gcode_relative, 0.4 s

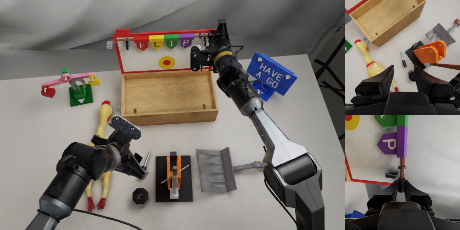R 654 -144 260, 94 4 -34, 34 -1 94, 14. L 313 123 208, 30 -28 -91, -66 -75 2, 46. Camera 94 30 899, 43 -4 -90, -9 -100 0

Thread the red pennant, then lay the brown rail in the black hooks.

T1 G91 G1 X-1.8 Y-0.1 Z-5.2 A0.0 B0.0 C0.0 S0.0
T2 G91 G1 X0.0 Y0.0 Z0.0 A0.0 B0.0 C0.0 S45.9
